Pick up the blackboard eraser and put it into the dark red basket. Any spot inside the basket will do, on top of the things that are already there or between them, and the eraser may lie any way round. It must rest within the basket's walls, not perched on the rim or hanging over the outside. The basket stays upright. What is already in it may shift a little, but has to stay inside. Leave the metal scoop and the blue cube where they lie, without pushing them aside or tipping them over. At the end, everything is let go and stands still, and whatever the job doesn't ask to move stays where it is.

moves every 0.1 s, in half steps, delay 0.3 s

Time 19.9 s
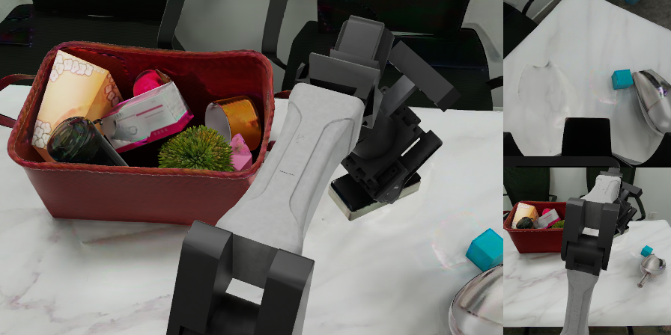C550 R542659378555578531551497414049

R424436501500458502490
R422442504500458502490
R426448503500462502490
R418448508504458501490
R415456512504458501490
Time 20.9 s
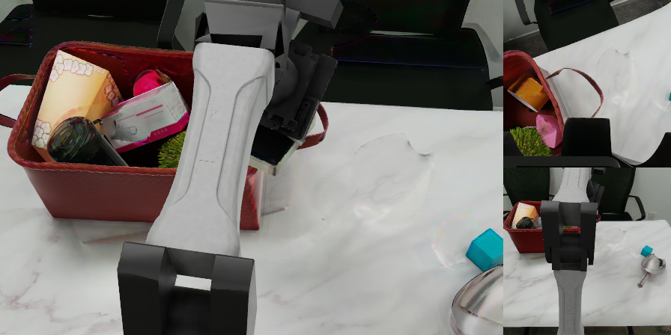C550 R510645386530580551588497452049

R458486505500476502490
R466486504500480500490
R466486506500480500490
R466488504500480500490
R468488504500482502490
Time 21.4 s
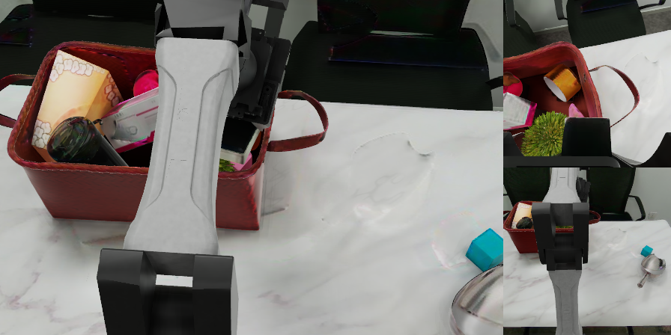C550 R499643389520580556595499469049

R474488501500484502490
R478486503502486502490
R478486501502486500490
R476486501502486500490
R480486500502488502490
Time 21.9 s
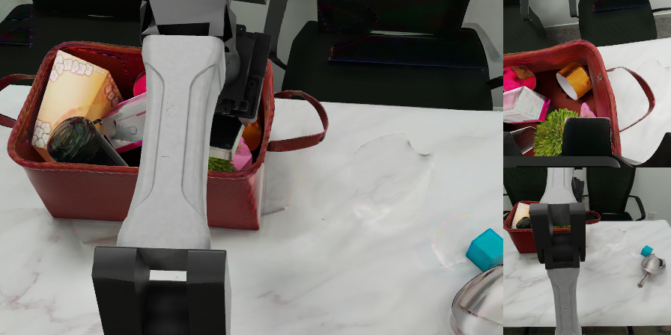C550 R494644390515581557597498477049

R488486501502492502490
R494486501502494502490
R498486500
R498486498
R498484498
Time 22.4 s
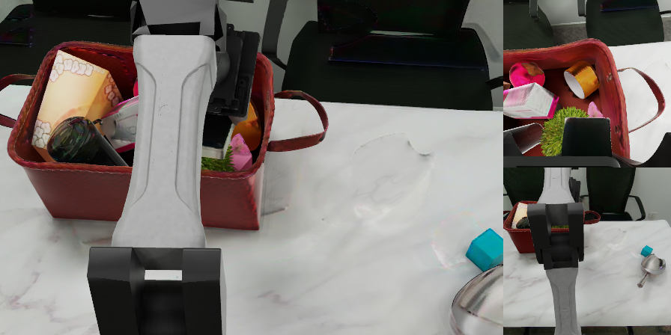C550 R491644391512581557598499481049

R498486498
R500492498
hold
hold
hold
